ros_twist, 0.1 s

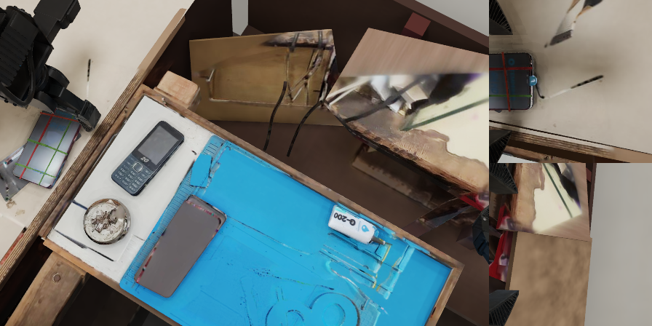R 472 -219 107, 80 13 -59, 16 -99 0, 108. L 274 482 9, 0 0 -100, 17 -99 0, 108. Camera 141 54 878, 24 14 -96, 51 -86 0

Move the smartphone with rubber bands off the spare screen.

right_twist: {linear: {x: 0.000, y: 0.000, z: 0.000}, angular: {x: 0.00, y: 0.00, z: 0.00}}
right_gripper: {position: 0.108}
left_twist: {linear: {x: -0.003, y: -0.002, z: -0.002}, angular: {x: 0.00, y: 0.00, z: 0.00}}
left_gripper: {position: 0.104}
